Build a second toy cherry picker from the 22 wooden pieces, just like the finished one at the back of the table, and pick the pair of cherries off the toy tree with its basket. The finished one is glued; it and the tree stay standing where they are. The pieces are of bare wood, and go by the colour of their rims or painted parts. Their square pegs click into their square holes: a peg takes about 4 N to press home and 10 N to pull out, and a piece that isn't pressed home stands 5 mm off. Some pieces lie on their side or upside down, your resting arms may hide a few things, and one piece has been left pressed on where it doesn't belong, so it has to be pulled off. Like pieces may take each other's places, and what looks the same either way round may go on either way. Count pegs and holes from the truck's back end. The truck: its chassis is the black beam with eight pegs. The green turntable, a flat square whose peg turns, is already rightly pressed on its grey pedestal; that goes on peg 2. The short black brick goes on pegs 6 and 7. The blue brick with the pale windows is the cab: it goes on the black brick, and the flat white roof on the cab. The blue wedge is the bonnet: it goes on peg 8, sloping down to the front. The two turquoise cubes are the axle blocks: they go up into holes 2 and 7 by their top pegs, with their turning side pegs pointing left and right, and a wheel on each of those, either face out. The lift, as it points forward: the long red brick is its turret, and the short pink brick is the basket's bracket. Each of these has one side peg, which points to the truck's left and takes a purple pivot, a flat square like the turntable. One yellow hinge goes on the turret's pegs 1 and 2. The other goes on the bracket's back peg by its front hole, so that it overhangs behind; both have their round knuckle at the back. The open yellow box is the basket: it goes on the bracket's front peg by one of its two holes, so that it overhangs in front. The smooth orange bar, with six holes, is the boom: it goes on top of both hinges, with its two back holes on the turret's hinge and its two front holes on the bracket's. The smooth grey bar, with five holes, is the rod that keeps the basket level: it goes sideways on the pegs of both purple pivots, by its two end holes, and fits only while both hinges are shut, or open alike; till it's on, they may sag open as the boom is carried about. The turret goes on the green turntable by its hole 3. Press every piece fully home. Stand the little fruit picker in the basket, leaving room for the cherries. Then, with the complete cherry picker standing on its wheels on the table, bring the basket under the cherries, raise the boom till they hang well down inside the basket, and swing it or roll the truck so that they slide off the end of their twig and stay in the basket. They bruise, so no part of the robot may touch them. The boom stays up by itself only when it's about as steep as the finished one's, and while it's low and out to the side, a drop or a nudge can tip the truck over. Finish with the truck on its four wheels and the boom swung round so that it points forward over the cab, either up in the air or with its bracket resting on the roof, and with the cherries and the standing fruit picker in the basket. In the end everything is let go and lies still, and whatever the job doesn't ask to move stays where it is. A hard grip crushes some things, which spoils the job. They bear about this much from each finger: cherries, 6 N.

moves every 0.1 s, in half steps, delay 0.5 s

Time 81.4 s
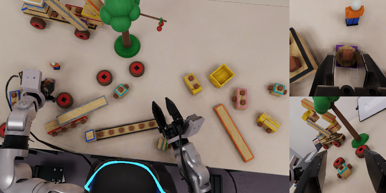C575 R510696304458494591570562536048e542705219 L421724327509568572599500487027e417686251

R499486508519506474500 L570426501515520484490
R497488506514504480500 L547442503513514489490
R499494506514504480500 L551456503513516489490
R499492506516504480500 L563464504513518487490
R499490508520506476500 L583464502514522482490
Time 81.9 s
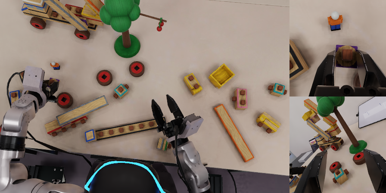C575 R510693305461489591578548539048e542706220 L430715325521568570597493478027e416683251

R499492506514504482500 L559470502513516487490
R499494506514502480500 L558478500511516489490
R497496506516500478500 L566480499513518487490
R497496506519500474500 L584482498513524485490
R496496504514500482500 L558482500511516489490
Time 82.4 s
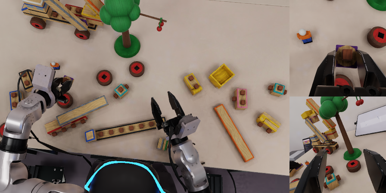C575 R510690306462484591586531541048e542706221 L443709324537562570592485464027e417684251

R498500504512498483500 L558478500513516491490
R497502506514494478500 L564476500513518489490
R497504506517492474500 L582472500515524484490
R499502506512494483500 L554478501511516491490
R498504504512494483500 L556478498511516491490
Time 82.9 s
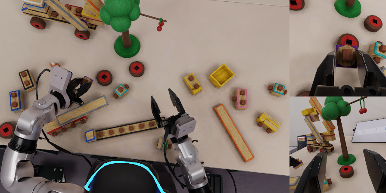C575 R509690307460480590589514543048e543706223 L458707323552554566585478451027e419688253

R499504506516494478500 L564474498513520489490
R501506506519492474500 L582468498515526484490
R501504506512494483500 L554476499511516491490
R501504506512494481500 L552478499511516489490
R501504506516492478500 L562474498513520487490
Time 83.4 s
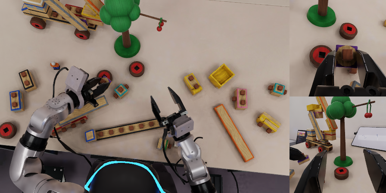C575 R509691308453478586588499548048e545705225 L471706322564547561576475440027e423691256

R501504508517492474500 L572468499515524484490
R501508508519490474500 L572470497515524486490
R501510508519492474500 L568470497515524486490
R503512508518492476500 L564472496515524488490
R505508506512496483500 L542478500511516491490
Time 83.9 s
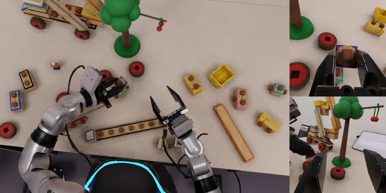C575 R508692309445478580583480552048e547704227 L486702320577537552563472427027e428693260

R497512512509496487500 L520484502508508495490
R492516517507498491500 L506484503506502497490
R488518519505498491500 L502482504506500497490
R487518515503498494500 L502482504506500497490
R489514513503498494500 L502482504506500497490
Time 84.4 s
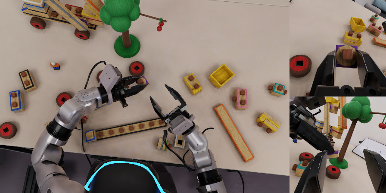C575 R508695309435479573575461554048e548704231 L500699319588526540547473416027e434695265

R491512513 L502484504506500497490
R491512513 L502486504506500497490
R491510513504500496500 L500490504
R491508511 L500494502
R497502508
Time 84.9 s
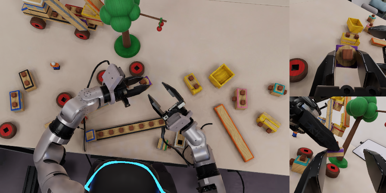C575 R506698312433479572572456554048e547704235 L501698319588526540546473415027e435695266

R499500506
R500496504
R500496504
R498494504
R498494504
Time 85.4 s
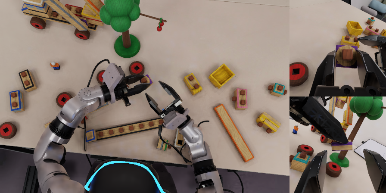C575 R504701314433481571571454554048e545705237 L501697319588524540546475415027e435694266

R500496504
hold
hold
hold
hold
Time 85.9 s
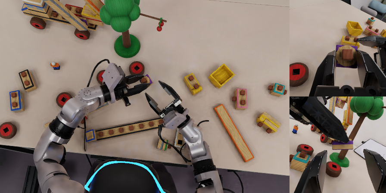C575 R504701314433480571570454554048e545705237 L501697319588524540546475415027e435694266

R493502507502500502500
R487506511503502506500
R487508509
R489506507
R489502509
R485500512
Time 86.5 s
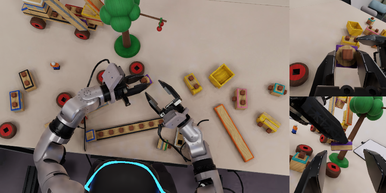C575 R504700315433479571571454553048e545705238 L501697319588524540546475415027e435694266

R489502509
R489502509
R489500511
R491502507
R494502505
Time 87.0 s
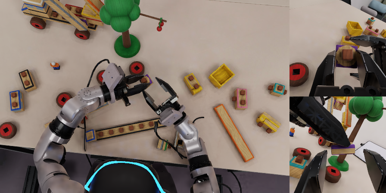C575 R501701317434477571572455552048e542705241 L501697319588524540546475415027e435694266

R494502503
R494502503500500500460
R496502500500500500460
R498502500500500500464
R498500500500500500469
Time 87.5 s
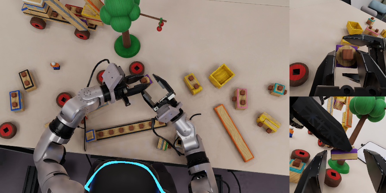C575 R499700319434477572572455552048e541705243 L501697319588524540546475415027e435694266

R498500500500500500469
R500500500500500500469
hold
hold
hold
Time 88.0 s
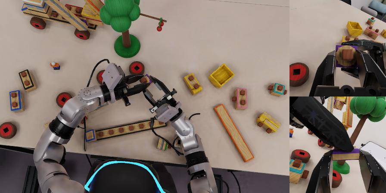C575 R499700319434477572572455552031e541705243 L501697319588524541546475415027e435694266

hold
L500500500500500500522
L500500500500500500522
L500500500500500500519
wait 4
L494490501
L490482499
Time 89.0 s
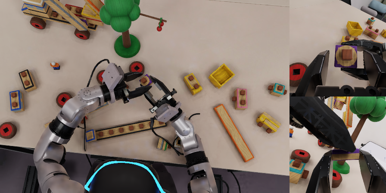C575 R499701319434477572572455552031e541705243 L501697319588524540546475415048e435694266

L478462498
L470446497
L449470493501500508500
L437502488502500516500
L432522487502500520500
L432526483502502522500
L430526479505502526500
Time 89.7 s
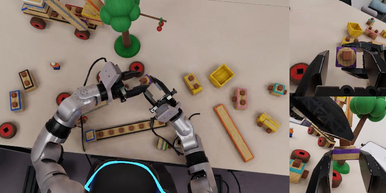C575 R499701319434477572572455552031e541705243 L497692319588525541546476415048e432692266

L436524480504502524500
L437522476503506526500
L435522472501506528500
L445518477502504524500
L456514478500506522500
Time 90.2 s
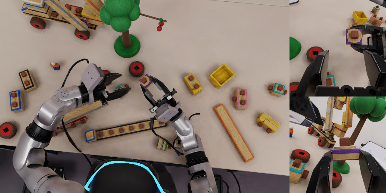C575 R499701319434477572572455552031e541705243 L483695316583538540549484414048e423686261

L460512480500506520500
L458514480498506522500
L468510483500504516500
L479512490499504514500
L485518493499502512500
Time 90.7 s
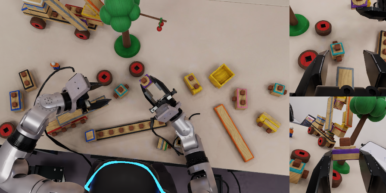C575 R499701319434477572572455552031e541705243 L471700310577553536546493412048e416680254

L487520495497502512500
L487520493497502510500
L487520493497500510500
L487520495497500510500
L487520495497500512500
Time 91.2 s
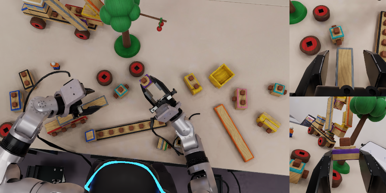C575 R499701319434477572572455552031e541705243 L466703306571562532543498410048e414676251

L488516497497500508500
L490510499
L492504501
L490504503
L490504503
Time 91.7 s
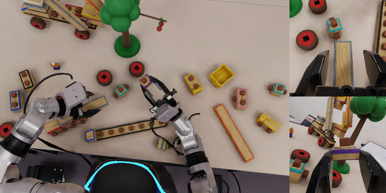C575 R499701319434477572572455552031e541705243 L465706305568567530541499409048e414676251

L492504503
L494504503
L496502500
L496502500
hold
